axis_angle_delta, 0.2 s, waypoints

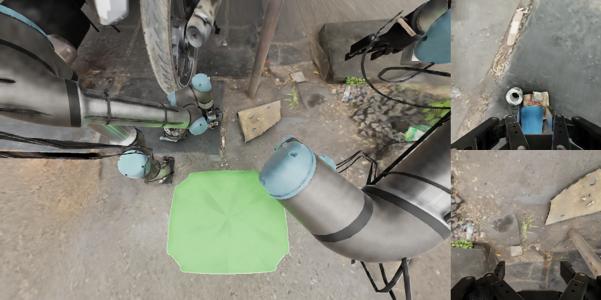R 373 -468 413, 48 0 -88, -3 100 -2, 88. L 332 122 26, 0 1 -100, -40 92 0, 48. Camera -110 6 744, 32 1 -95, 3 -100 -1

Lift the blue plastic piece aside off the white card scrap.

left position: 0.0 0.0 -0.3; rotation: 0.00 0.00 1.00 0.4; gripper: 0.9
